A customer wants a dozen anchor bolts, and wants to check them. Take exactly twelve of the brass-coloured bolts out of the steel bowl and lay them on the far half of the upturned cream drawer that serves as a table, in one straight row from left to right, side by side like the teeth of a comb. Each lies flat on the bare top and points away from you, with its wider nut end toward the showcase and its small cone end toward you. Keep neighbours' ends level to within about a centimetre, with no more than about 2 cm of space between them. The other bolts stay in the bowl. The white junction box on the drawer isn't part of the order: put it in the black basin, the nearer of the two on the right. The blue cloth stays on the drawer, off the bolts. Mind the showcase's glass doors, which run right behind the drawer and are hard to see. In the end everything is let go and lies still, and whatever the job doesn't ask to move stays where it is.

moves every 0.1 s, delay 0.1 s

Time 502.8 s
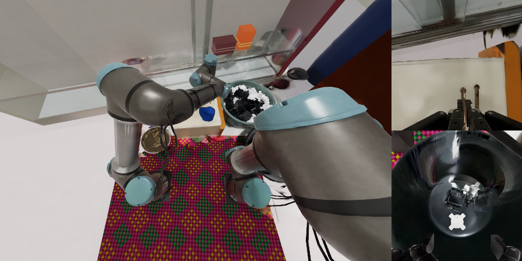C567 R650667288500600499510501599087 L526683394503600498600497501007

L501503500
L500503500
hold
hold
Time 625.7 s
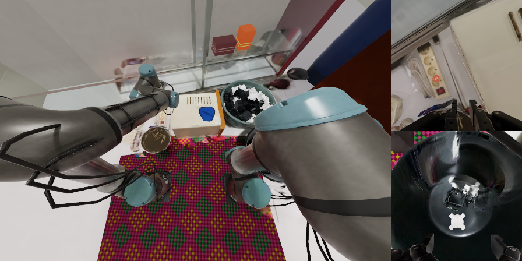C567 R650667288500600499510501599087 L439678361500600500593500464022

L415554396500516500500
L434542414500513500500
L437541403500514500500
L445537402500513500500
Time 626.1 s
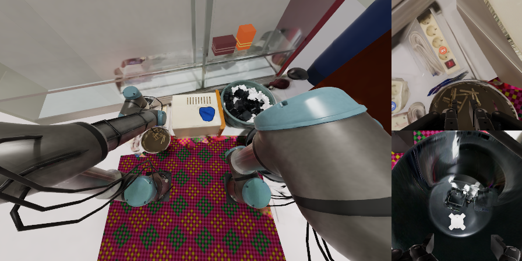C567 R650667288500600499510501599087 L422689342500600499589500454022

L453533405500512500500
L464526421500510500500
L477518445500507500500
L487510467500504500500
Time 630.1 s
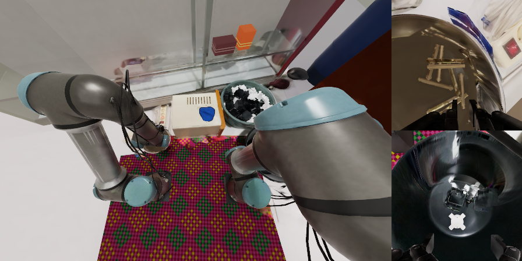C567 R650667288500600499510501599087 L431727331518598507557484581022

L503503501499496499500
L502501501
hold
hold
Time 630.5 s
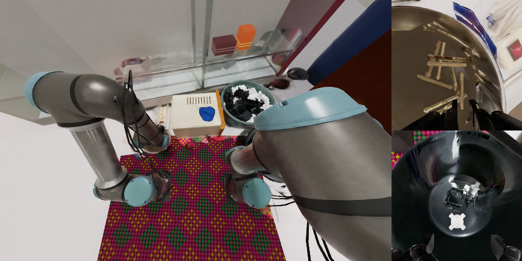C567 R650667288500600499510501599087 L431728332518598507552484584022

hold
hold
hold
L501503500500500500492
L501506500500500499492
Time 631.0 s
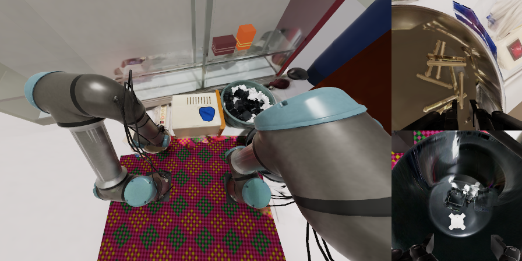C567 R650667288500600499510501599087 L432728332518598507552485584022

L502509500500500499492
L502510500
L501510500
L501509501
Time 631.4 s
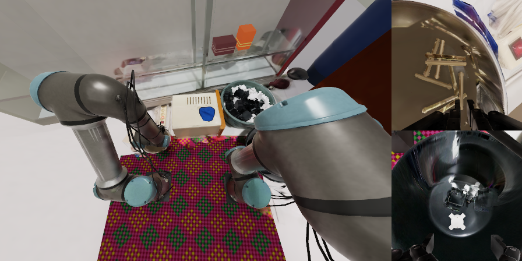C567 R650667288500600499510501599087 L432729332519598506552484584014

L500508501
L500507501
L501506500
L501506500
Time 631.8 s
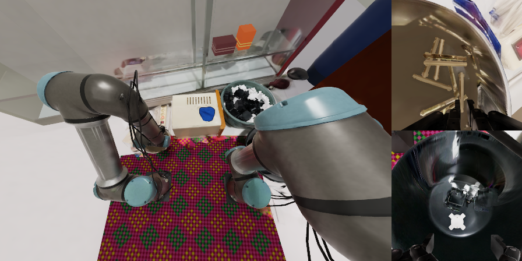C567 R650667288500600499510501599087 L432731332519598506552484584014

L501505500
L501505500
L500505500
L500505500
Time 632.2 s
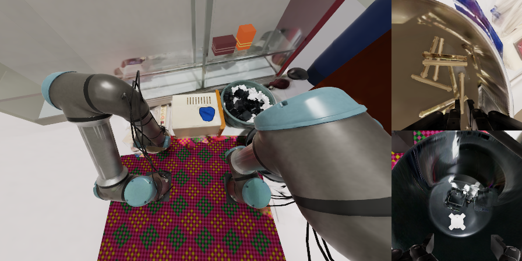C567 R650667288500600499510501599087 L433732332519598506552484584014

L500504500500500500495
L499503499500500500495
L500502499500500500486
L500501499500500500486
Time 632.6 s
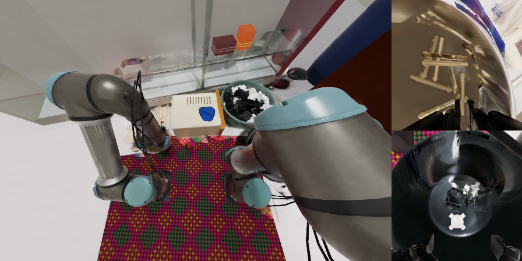C567 R650667288500600499510501599087 L433733332519598506552484584013

L499501500500500500488
L499501500500500500491
L499500500500500500493
L500500500500500500493
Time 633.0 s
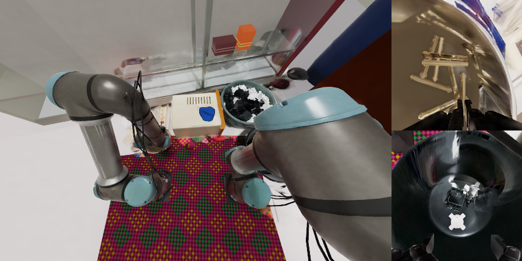C567 R650667288500600499510501599087 L433734332520598506552484584007

L499495499500500501493
L498490499
L496476498
L495464498
L498447499501508501493
L500434501501516503493
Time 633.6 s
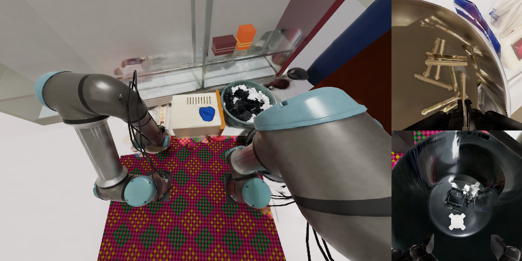C567 R650667288500600499510501599087 L432729331519598506552485584006

L511427506501524504493
L521425511501529505493
L532427517501532505493
L540429522501533506493
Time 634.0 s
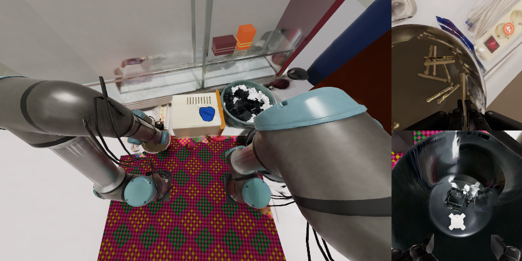C567 R650667288500600499510501599087 L434713333517598504566486574006

L546431524501534506493
L549432526501534506493
L550432527501534506493
L551433527501534506493
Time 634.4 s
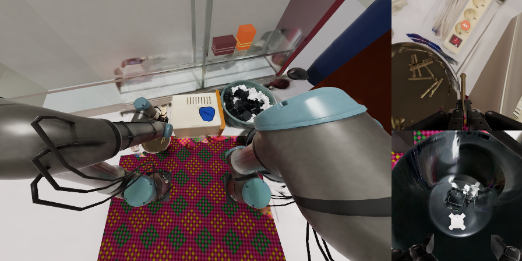C567 R650667288500600499510501599087 L444697338513599500584489552006

L551433527501534506493
L551433527501534506493
L546439524501534505493
L540446521501533505493
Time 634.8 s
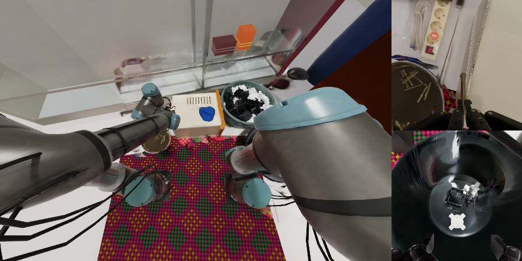C567 R650667288500600499510501599087 L456681345508600498596493527006

L531458516501525504493
L523468512501517503493
L515479508501510502493
L509487505500505501493
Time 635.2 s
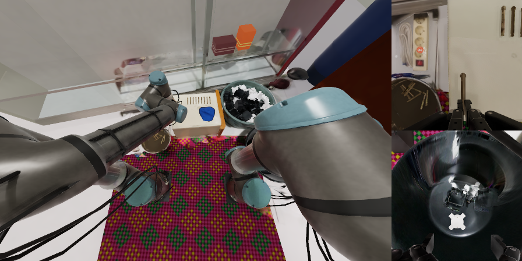C567 R650667288500600499510501599087 L464671349504600497600497505006

L505493503
L502496501
L501497500
hold
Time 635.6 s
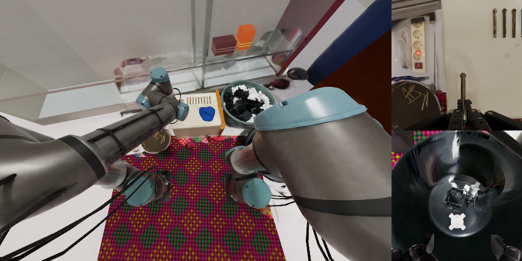C567 R650667288500600499510501599087 L466668350503600497600497502006

hold
L504501509
L513506531
L525517560
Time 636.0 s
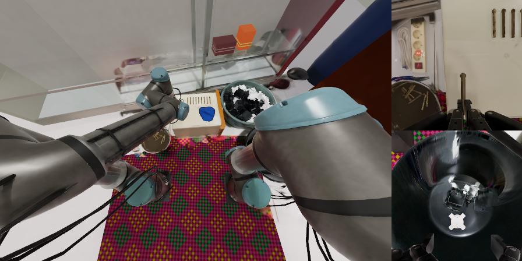C567 R650667288500600499510501599087 L466668351503600497600497501006

L535530588
L540544605
L540552606
L532549588
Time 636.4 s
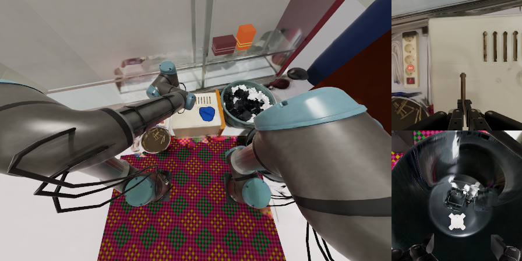C567 R650667288500600499510501599087 L474673369503600497600497501006

L522537561
L512525536
L506514519
L502508509
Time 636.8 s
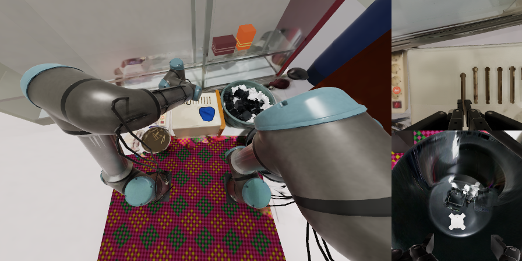C567 R650667288500600499510501599087 L480683385503600497600497501006

L500504504
L500503502
L499502501
hold
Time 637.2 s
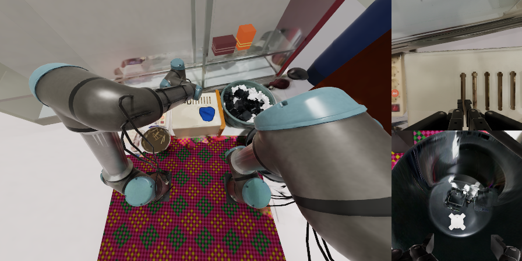C567 R650667288500600499510501599087 L481684387503600497600497501006

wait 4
L500501499
L499503499
L500505499
L500506499
L500506500
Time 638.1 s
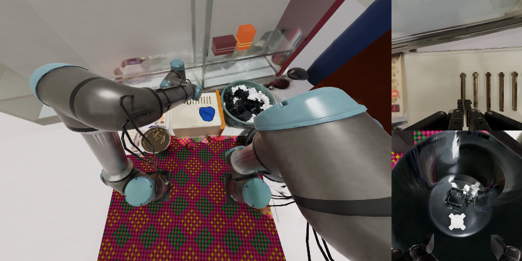C567 R650667288500600499510501599087 L481685387503600497600497501006

L500506500
L500505500
L500504500
L500503500500500500514
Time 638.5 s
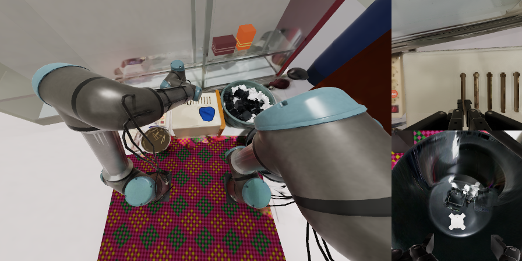C567 R650667288500600499510501599087 L481686387503600497600497501006

hold
hold
hold
L500497500
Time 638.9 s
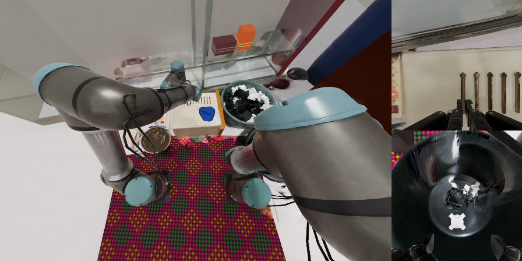C567 R650667288500600499510501599087 L481687387503600497600497501014

L500493500500500500490
L499482500501508501504
L498471500502516502500
L493455494503519502500
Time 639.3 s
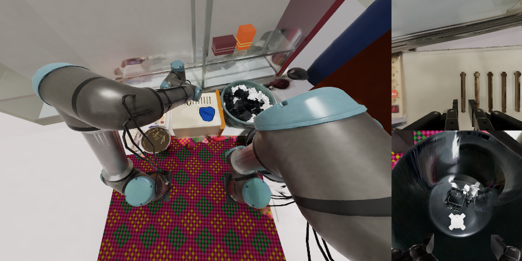C567 R650667288500600499510501599087 L480686387503600497600497500018

L487444488503520502507
L480437480502515502505
L474434473501510501500
L473440472501506501500
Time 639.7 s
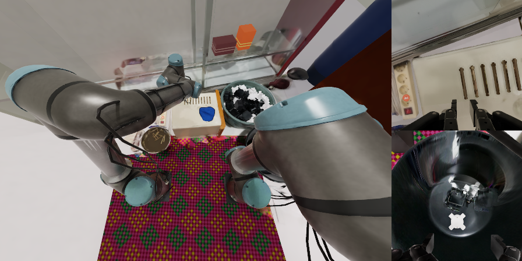C567 R650667288500600499510501599087 L478674385501600499599499485024

L473446473
L479458478
L483468483
L489479489
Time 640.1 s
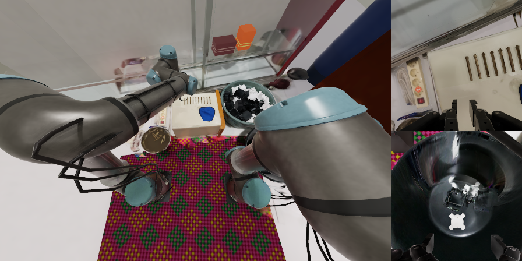C567 R650667288500600499510501599087 L472661378500600500598500481022

L494487493
L497492496
L498495498
L499497499
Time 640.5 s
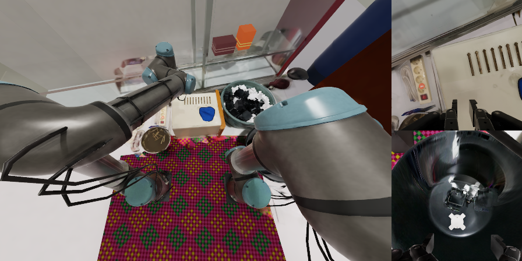C567 R650667288500600499510501599087 L470657376500600500598500481022

L499498499
hold
hold
hold
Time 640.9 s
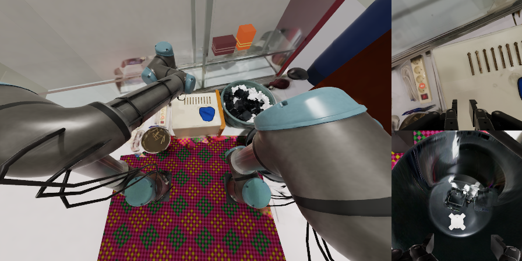C567 R650667288500600499510501599087 L469657376500600500598500481022

L495504498
L480514493500503500500
L458529483500506500500
L434545469500510500500
L411560451500514500500
L425550456500512500500
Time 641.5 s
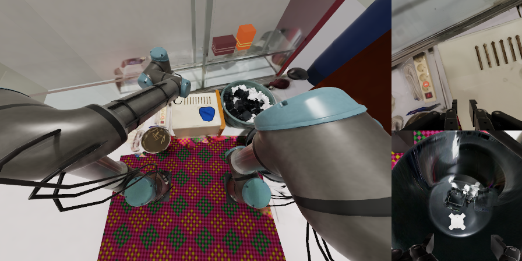C567 R650667288500600499510501599087 L460663372500600500597500476022

L415557440500514499500
L409562424500516499500
L427550436500513499500
L422554419500515500500
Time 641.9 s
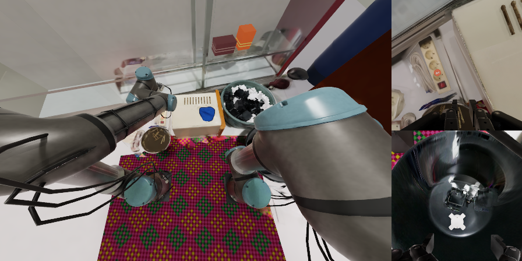C567 R650667288500600499510501599087 L440676359500600500594500465022

L423554406500516500500
L440542422500513500500
L442541413500513500500
L449537412500513500500
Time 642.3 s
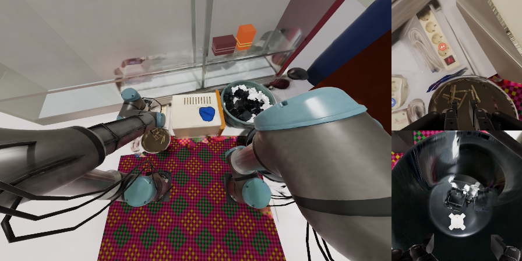C567 R650667288500600499510501599087 L422689339500600499589500454022

L456533414500512500500
L466526429500510500500
L478517450500507500500
L488510470500504500500
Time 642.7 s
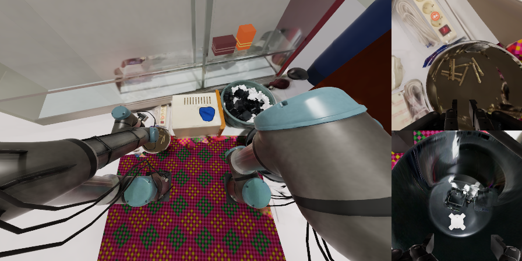C567 R650667288500600499510501599087 L410697320500600499584499446022

L494505485
L497503493
L499501497
hold
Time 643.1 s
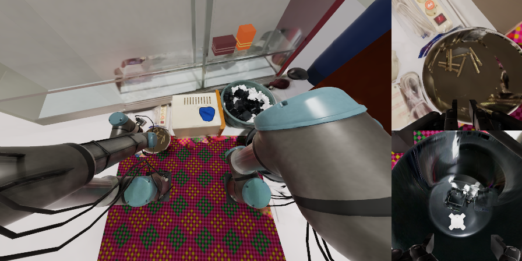C567 R650667288500600499510501599087 L408698314500600499582499443022

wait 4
L501503504501501500500
L505512511502504498500
L510525520503508497500
L516540528504513494500
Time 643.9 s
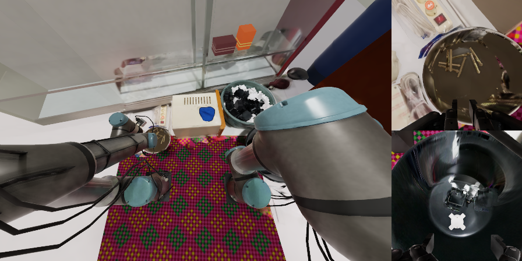C567 R650667288500600499510501599087 L408699315500600500582500442022

L522554534506518493500
L526564535507521492500
L528570532508522492500
L528569525509522492500
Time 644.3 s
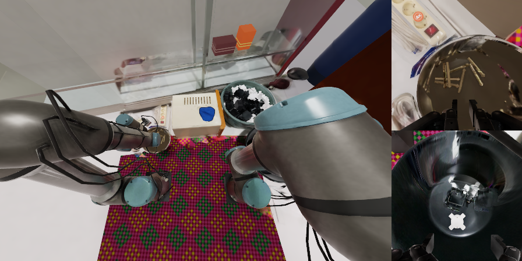C567 R650667288500600499510501599087 L413711322506600504574498432022

L525562518508520493500
L519549511506515495500
L513533506504510496500
L508520503502506498500
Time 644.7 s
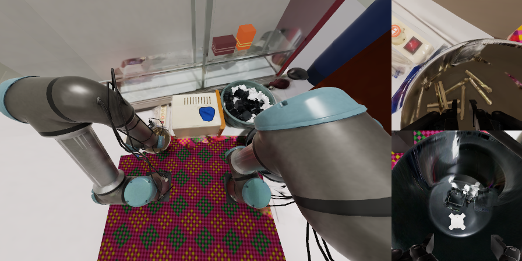C567 R650667288500600499510501599087 L419727328513599509561499420022

L504510501501503499500
L503505501
L502502500
L501501500
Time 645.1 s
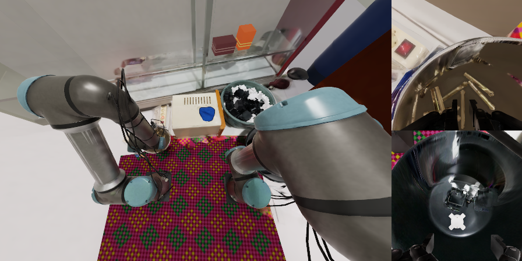C567 R650667288500600499510501599087 L420729328514599510559500419022

hold
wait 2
L500501500500500500495
L500502500500500500495
L500503500500500500495
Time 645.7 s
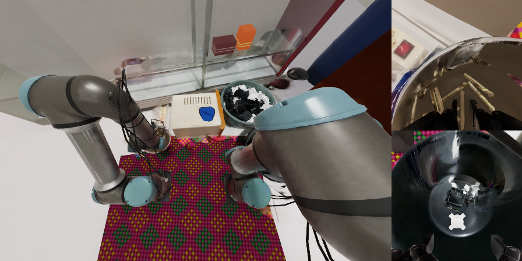C567 R650667288500600499510501599087 L420729328514598510558500419022

L500504501
L501504501
L501504501
L501504501
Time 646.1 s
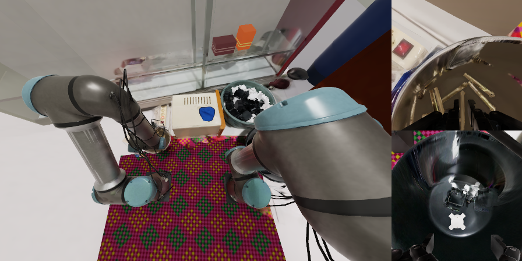C567 R650667288500600499510501599087 L420730328514598510558500419017

L500503500
L500503500
L500503500
L500504500
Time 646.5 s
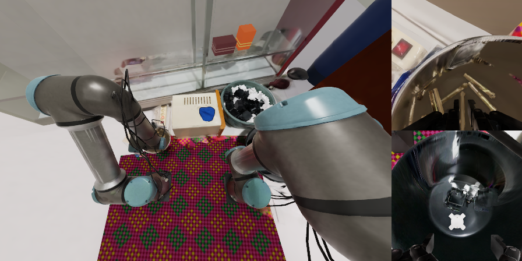C567 R650667288500600499510501599087 L421731328514598510558500419017

L500504500
L501503501
L501503501
L501503501
